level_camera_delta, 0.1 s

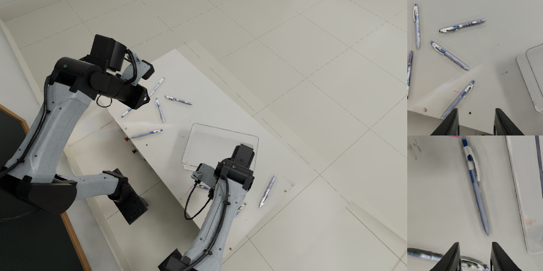R 54 705 140, -11 99 9, 48 -3 88, 26. L -192 534 395, 27 87 41, 84 0 -55, 30. Camera 809, 0 90 44, 100 0 0

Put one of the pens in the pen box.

R499508502516473506504 L500500500500500500501
